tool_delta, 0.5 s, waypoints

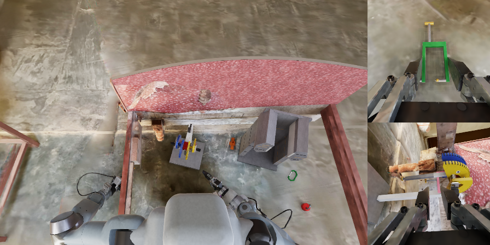R 115 1214 232, -70 8 71, 0 -99 11, 19. L -393 1529 255, 40 71 58, 82 1 -58, 39. Camera 1549, 0 91 40, 100 0 0

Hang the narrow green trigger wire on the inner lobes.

R534395542544533540501 L605496386501492496461
